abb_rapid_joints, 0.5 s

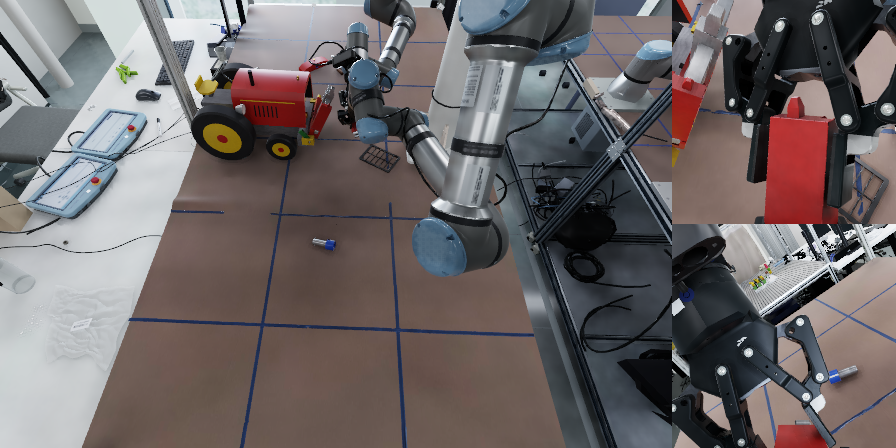R joints 23 -46 83 -13 111 42, 341 152 264, 0 92 -38, 83 -22 -51, 52. L joints -36 -101 -123 -117 -123 6, 334 188 243, 0 -46 -89, -100 -8 4, 49. Camera 375 1114 1009, 2 -56 -83, -100 -3 0
T_ROB_R: MoveAbsJ [23.2,-46.5,83.4,-13.4,111.3,41.9], vmax, fine, tool0;
T_ROB_R: g_MoveTo 51.8;
T_ROB_L: MoveAbsJ [-35.9,-100.9,-123.4,-116.6,-123.2,5.8], vmax, fine, tool0;
T_ROB_L: g_MoveTo 48.8;

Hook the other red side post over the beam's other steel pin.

T_ROB_R: MoveAbsJ [22.9,-46.5,83.4,-13.5,110.6,41.9], vmax, fine, tool0;
T_ROB_R: g_MoveTo 11.4;
T_ROB_L: g_MoveTo 8.8;
